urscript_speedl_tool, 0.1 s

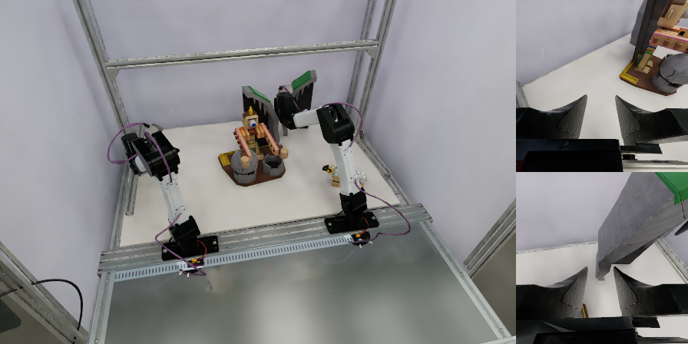R 124 847 1317, 5 24 97, 100 -7 -3, 50. L -367 852 1056, 56 9 83, 83 -1 -56, 56. Camera 999, 0 69 73, 100 0 0

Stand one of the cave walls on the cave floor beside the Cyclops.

speedl(in_tool([-0.003, -0.001, 0.019, 0.00, 0.00, 0.00]), a=5) # right
rq_move(101) # right
speedl(in_tool([0.000, 0.000, 0.000, 0.00, 0.00, 0.00]), a=5) # left
rq_move(85) # left
